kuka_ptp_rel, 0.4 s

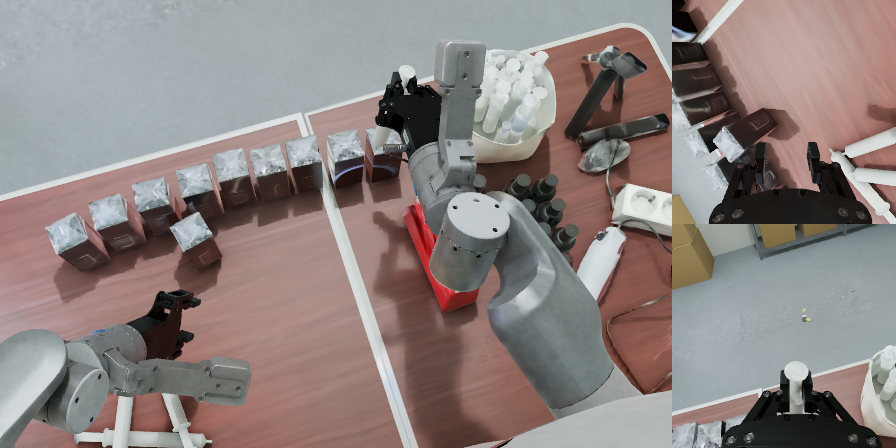R joints -1 2 -22 -107 25 29 -40, 529 -153 281, 92 -12 -38, -20 -96 -19, 11. L joints -47 68 82 -113 16 9 -40, 362 181 162, 31 -38 -87, -75 47 -47, 38. Camera 144 56 1012, 31 -10 -94, -31 -95 0

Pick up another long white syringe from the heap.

R: PTP_REL {A1 4.68, A2 -1.31, A3 -1.26, A4 5.57, A5 -0.52, A6 -2.51, A7 -9.46}
R: GRIP(0.0)
L: PTP_REL {A1 -3.18, A2 -0.18, A3 2.97, A4 2.39, A5 10.10, A6 -11.53, A7 -6.35}
L: GRIP(38.0)
